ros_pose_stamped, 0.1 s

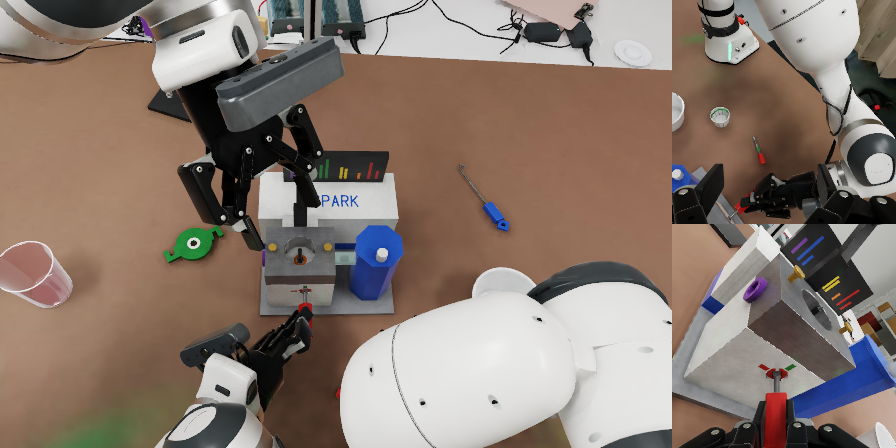R 264 13 88, 80 -45 -38, 0 -65 76, 20. L 251 29 419, -54 -40 -74, -73 66 17, 79. Camera 12 5 848, 49 -5 -87, 1 -100 7
right_pose: {position: {x: 0.2640, y: 0.0133, z: 0.0884}, orientation: {x: 0.810, y: 0.190, z: 0.408, w: 0.376}}
right_gripper: {position: 0.0199}
left_pose: {position: {x: 0.2511, y: 0.0294, z: 0.4186}, orientation: {x: 0.407, y: -0.839, z: 0.070, w: 0.353}}
left_gripper: {position: 0.0792}

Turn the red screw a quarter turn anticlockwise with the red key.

right_pose: {position: {x: 0.2792, y: 0.0221, z: 0.0906}, orientation: {x: 0.759, y: 0.225, z: 0.386, w: 0.473}}
right_gripper: {position: 0.0000}
left_pose: {position: {x: 0.2511, y: 0.0294, z: 0.4186}, orientation: {x: 0.407, y: -0.840, z: 0.069, w: 0.353}}
left_gripper: {position: 0.0801}
